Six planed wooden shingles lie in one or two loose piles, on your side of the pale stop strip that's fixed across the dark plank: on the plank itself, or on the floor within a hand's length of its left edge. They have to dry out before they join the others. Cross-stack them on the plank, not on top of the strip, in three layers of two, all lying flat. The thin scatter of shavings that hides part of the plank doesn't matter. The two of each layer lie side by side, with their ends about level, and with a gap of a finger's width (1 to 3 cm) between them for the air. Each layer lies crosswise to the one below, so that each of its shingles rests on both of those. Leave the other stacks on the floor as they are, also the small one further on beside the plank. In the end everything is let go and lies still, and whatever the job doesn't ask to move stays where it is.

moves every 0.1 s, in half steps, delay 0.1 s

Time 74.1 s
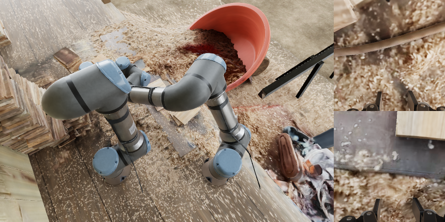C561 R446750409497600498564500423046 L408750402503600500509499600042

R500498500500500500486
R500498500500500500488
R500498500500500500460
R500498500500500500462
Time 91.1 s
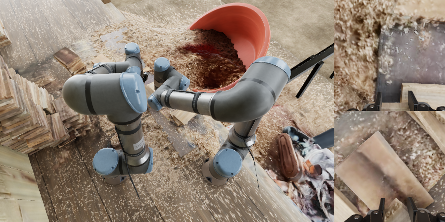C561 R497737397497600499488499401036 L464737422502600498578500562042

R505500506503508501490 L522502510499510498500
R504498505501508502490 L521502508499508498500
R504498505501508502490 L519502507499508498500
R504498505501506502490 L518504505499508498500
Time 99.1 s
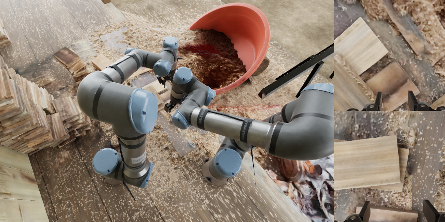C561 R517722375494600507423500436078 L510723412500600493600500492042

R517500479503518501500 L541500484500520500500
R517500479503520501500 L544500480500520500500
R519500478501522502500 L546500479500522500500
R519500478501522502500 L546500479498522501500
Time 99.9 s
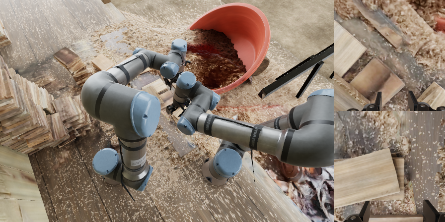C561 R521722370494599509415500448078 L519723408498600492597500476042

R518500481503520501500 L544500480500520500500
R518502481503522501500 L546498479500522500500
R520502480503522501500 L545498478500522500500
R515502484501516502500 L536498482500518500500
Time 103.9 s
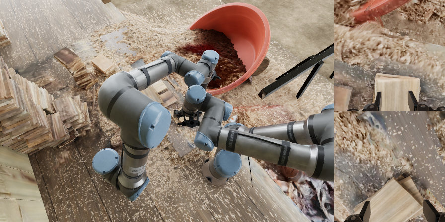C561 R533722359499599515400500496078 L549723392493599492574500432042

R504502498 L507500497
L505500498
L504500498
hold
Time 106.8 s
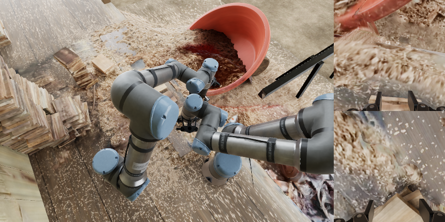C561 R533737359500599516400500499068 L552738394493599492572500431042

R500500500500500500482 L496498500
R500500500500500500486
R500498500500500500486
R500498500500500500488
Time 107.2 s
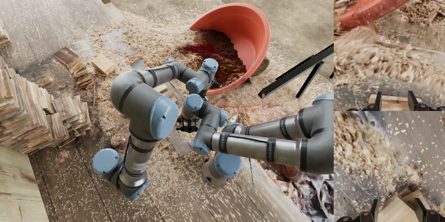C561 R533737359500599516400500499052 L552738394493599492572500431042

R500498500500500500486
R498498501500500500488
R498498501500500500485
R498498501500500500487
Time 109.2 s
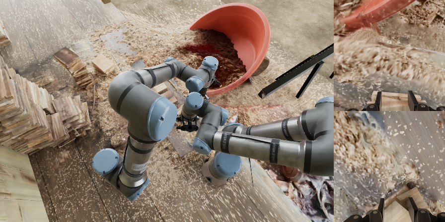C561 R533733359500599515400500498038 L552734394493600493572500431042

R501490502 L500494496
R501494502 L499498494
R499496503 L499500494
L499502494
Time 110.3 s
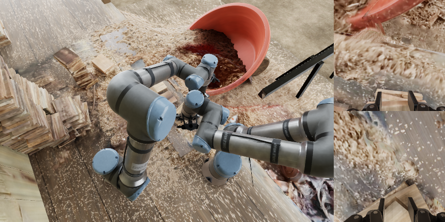C561 R533732360499599515400500493037 L550732397494600493575500434042

R498498525500480500490 L470504527498480501500
R498498525499480498490 L470504527498480501500
R498498525499480498490 L470504527498480501500
R497498528499478498490 L469504527498480501500
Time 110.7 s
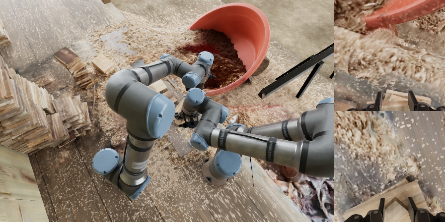C561 R533732363498599514401500485037 L546732401495600493581500441042

R498498529497478499490 L468504530500478500500
R498498529498478501490 L466504531500478500500
R497498528498480501490 L470504527500480500500
R497498528500480500490 L470504525500480500500
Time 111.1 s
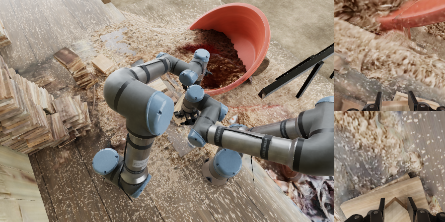C561 R532732366497599513403500476036 L542732405496600493586500449042

R498498529500480500490 L470502525498480501500
R497498532500478500490 L468502526498478501500
R497498532500478500490 L467502528498478501500
R498498534500476500490 L465502529500476500500
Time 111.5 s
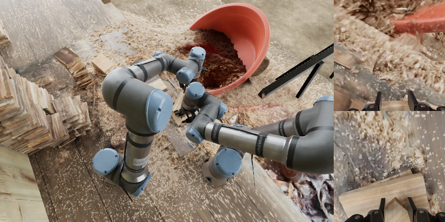C561 R532732369496599512406500467035 L539732409496600493590500456042

R498498529500480500490 L471504524498480501500
R495498528497480499469 L470502527500480500500
R495500528497480499475 L471502528502480499500
R494500531497478499482 L468502530502478499500
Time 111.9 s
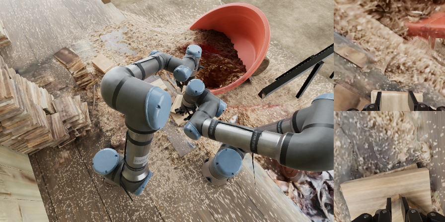C561 R532732372495599511409500459012 L535732412497600492593500464042

R494500531497476499488 L467502533502476499500
R495500533498476501495 L465502534501476497500
R494498527498480501500 L472500526499480498500
R494498527498480501500 L472500526499480498500
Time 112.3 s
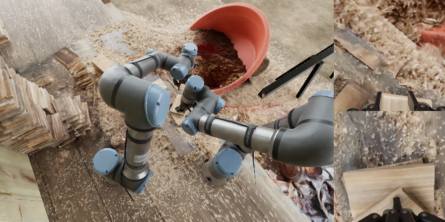C561 R532732375495599510413500452000 L531733415498600493596500472042

R495498528498480501500 L472500526500480500500
R494500531497478499500 L469500527500478500500
R493500534497476499500 L466502531500476500500
R495500533499478498500 L468502530502478499500
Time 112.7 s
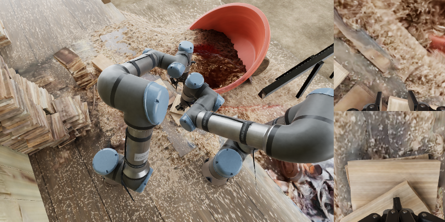C561 R531732379494600508418500443000 L527733418499600493598500482042

R494500536499476498500 L468502530502476499500
R494500536499476498500 L466502531502476499500
R493500538497476499500 L465502529500476500500
R493500538498476501500 L462502528500476500500
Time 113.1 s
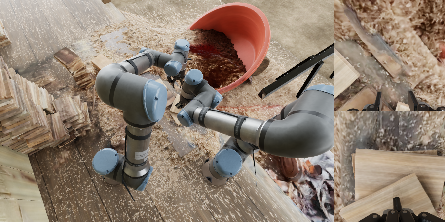C561 R531732383495600507424501435000 L522733422500600493600500492042

R493500538498476501500 L464502527500476500500
R493500538497476499500 L462502528500476500500
R494500540499474498500 L463504530502474499500
R492500541499474498500 L463504530502474499500
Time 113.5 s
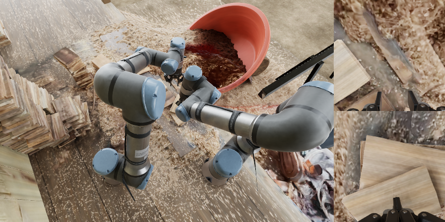C561 R530732388494600506430500428000 L518732425500600493600500502042

R492500541499474498500 L463504530502474499500
R493500538497474499500 L464506527500476500500
R492502541497474499500 L463506525501474502500
R492502541497474499500 L461506526501474502500
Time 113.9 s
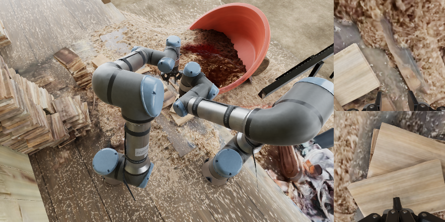C561 R529732392495600505439500421000 L513733429501600494599500512042

R491502544497474499500 L461506526501474502500
R492502545499474498500 L460506527500474500500
R491502544499474498500 L461506526500474500500
R491502544499474498500 L461506526500474500500
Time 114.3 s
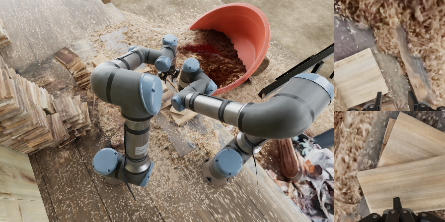C561 R528733398495600503448500415000 L508733432501600495597500523042

R489504544499474498500 L463506525500474500500
R491504544499474498500 L465506525502474499500
R490504542499476498500 L467506524502476499500
R491504539499478498500 L468506521502478499500
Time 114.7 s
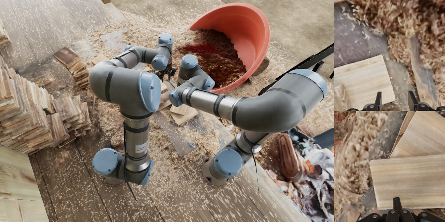C561 R527733403495600503457500410000 L504733435502600496594500533042

R492504535497480499500 L471508518500480500500
R492504532497482499500 L474508516500482500500
R493504529497484499500 L477510513500484500500
R494504527500486500500 L481510511500486500500
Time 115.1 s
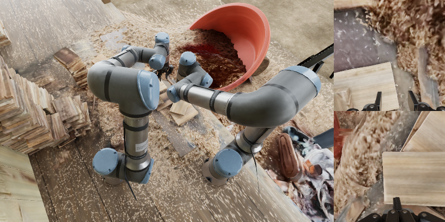C561 R526733407496600502464500407000 L500733437502600497591499541042

R493504523500486500500 L483510510500486500500
R494506520500488500500 L484510509500488500500
R494504520500490500500 L486508508498490501500
R495504518500490500500 L488508508498490501500
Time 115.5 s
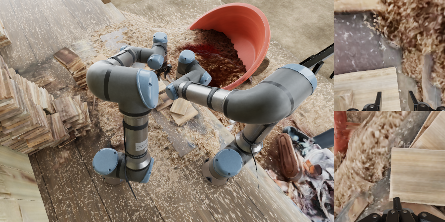C561 R526734409496600501470500405000 L498734438502600497589499546042

R495504518500492500500 L490508507498492501500
R496504515500492500500 L492506506500492500500
R497504512500492500500 L492506506500494500500
R497504512500494500500 L492506506500494500500
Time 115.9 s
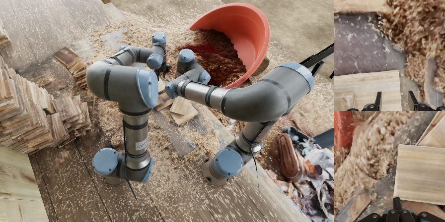C561 R525734411496600501473500404000 L496734439502600497587500549042

R496504511 L494506505
R498502510500494500500 L494508505500494500500
R498502510 L495508504
R498502510 L495508502
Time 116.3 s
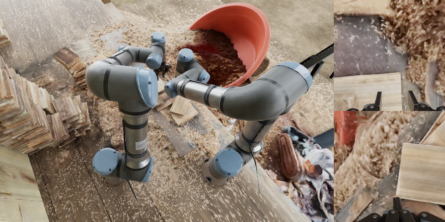C561 R525734412496600501475500403000 L496735440502600497586499551042

R499502507 L496506502
R499504507499496498500 L496508502498496501500
R498506505 L498510501
R498506505 L498510501
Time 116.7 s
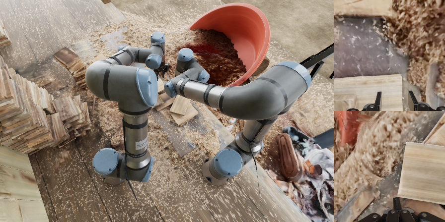C561 R525735413497600501476500403000 L495735440502600497585499552042

R498508505 L498512501
R498508505 L499512503
R498508505 L499512503
R499506503 L499510503
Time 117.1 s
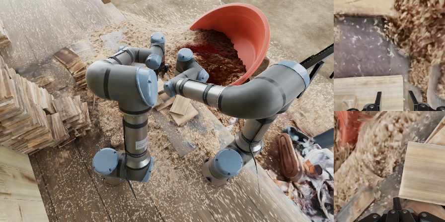C561 R525735413497600501477500403000 L495736440502600497585500553042

R499504503 L501508502
L500506500
L500506500
L500504500
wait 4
R503476477498514501540 L521482488497514499500
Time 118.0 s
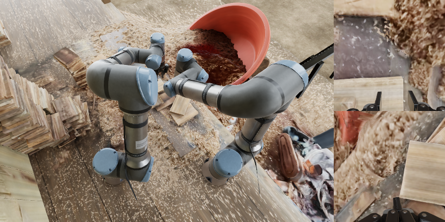C561 R524736414497600501477500403000 L495737440502600497585500553042

R506450451496530502540 L542460477494530496500
R507444442496536502540 L550454471493536494500
R506446440496536502540 L552452470493536494500
R506456445496532502540 L549460471493534494500
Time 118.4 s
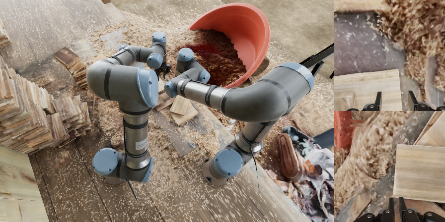C561 R525731409497600500467499406027 L499733437503600494590500543042

R506464449496530502540 L545466473495530494500
R504470454498526501538 L540472477496526495500
R504476456498526501537 L539476476496526495500
R504478456498526501530 L539478476496526495500
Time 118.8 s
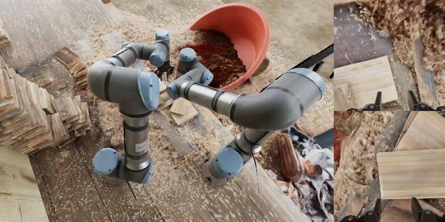C561 R526727403496600499456498410061 L504730434504599491595499532042

R504480456498526501517 L541482475496528495500
R504482456497528499500 L542482472496528495500
R504484461497524499500 L538484476496524495500
R504486461499524498500 L539486474496524495500
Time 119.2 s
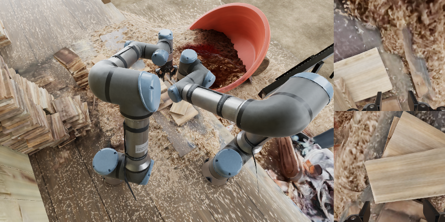C561 R526725398496600499446497416078 L508729431504599488598498521042

R505488463499524498500 L539488474496524495500
R504490461499526498500 L540490473496526495500
R506490460499526498500 L541490470496526495500
R505492463500526500500 L539492474496526495500
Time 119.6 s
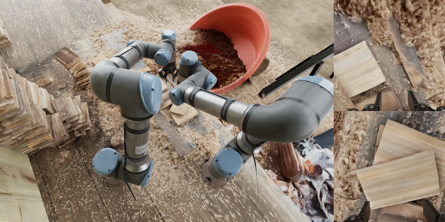C561 R527724394497600499438497422078 L512728428505599486599497512042

R505492463500524500500 L538494472498526495500
R505494463501524497500 L538494472497526493500
R505494463501526497500 L539496469497526493500
R505496463501526497500 L540496467495526494500
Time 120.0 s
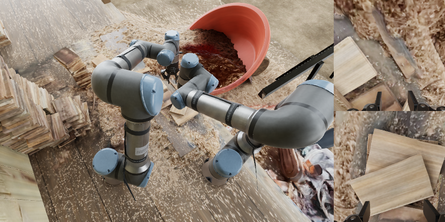C561 R528723389497600499430497429078 L517727425505598483600495501042

R506496464501526497500 L540496467496524495500
R506496464501524497500 L540496467496524495500
R506498464501524497500 L538496467496524495500
R507498466501522497500 L536498468498524495500
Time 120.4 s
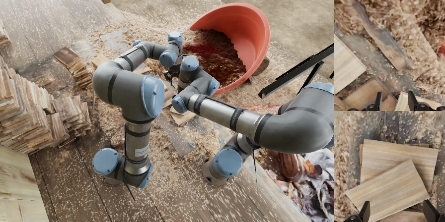C561 R528723385498600500423499437078 L521727420506598481599493491042

R505498467501522497500 L535498471498522495500
R504498470501520497500 L531500473498520495500
R503498472501518497500 L530500473496520495500
R504498479499516498500 L525500478497516497500
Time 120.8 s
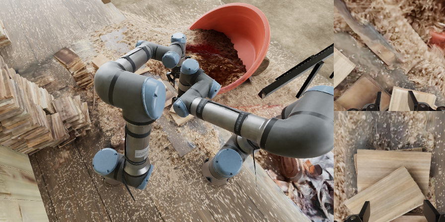C561 R529723381499600500417500444078 L525727417506598479598490482042

R504498480499514498500 L521500479497514497500
R503498483499512498500 L520498482498512496500
R503500483501512497500 L519498483498512496500
R503500483501510497500 L519498483499512498500
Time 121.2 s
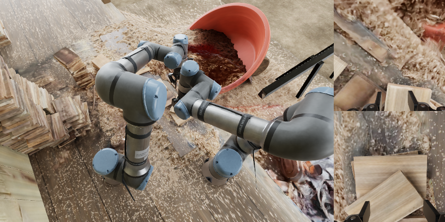C561 R529722379500600500414500448078 L527727415506597478597489477042

R502500486501510497500 L517498484499510498500
R502500486502510499500 L515498484499510498500
R503498488500508500500 L513498485499508498500
R501498488500508500500 L512498488499508498500
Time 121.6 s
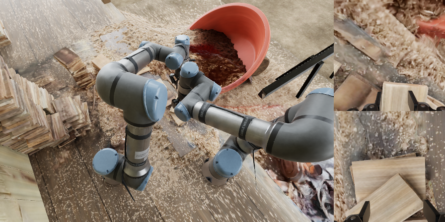C561 R529723378501600501412501452078 L529728413505597477596488473042

R502498490500506500500 L512498488499508498500
R502500490499506498500 L510498489499506498500
R500500491 L510498489499506498500
R500500491499506498500 L508498490
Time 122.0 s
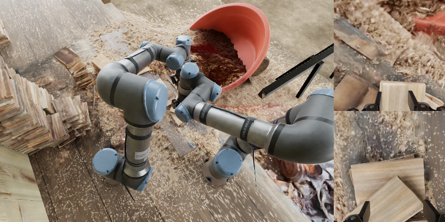C561 R529722377501600500411501454078 L530728412505597477595488470042

R501500493 L508498490
R501500493 L509498491499504498500
R501498493502504499500 L507498492
R501498493 L507498492499506498500
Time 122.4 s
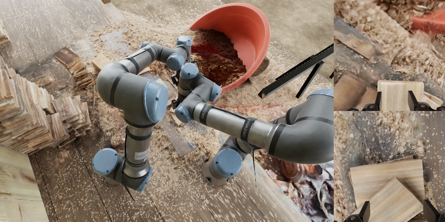C561 R530723376502600500410502456078 L531728411505597476594487469042

R501498493502504499500 L507498492
R501500493 L507498492
R501500493500504500500 L507498492499506498500
R501500493500504500500 L509498491
